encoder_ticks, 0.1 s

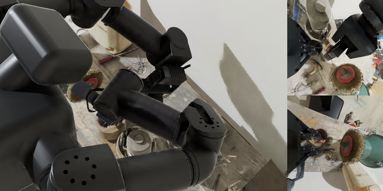R joints -74 -12 109 -122 -60 66 -21, 237 111 108, 22 39 -90, 89 30 35, 35. L joints -73 12 -110 -59 1 -57 -84, 279 74 96, -47 20 -86, 29 96 7, 0. Camera 12 -434 1200, 27 43 -86, 84 -54 0
1201,1909,3286,656,1370,2798,1814,35,1220,2187,801,1377,2065,1400,1092,0

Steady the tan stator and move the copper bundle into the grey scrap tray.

1203,1910,3296,667,1383,2786,1821,34,1224,2188,800,1379,2060,1400,1096,0
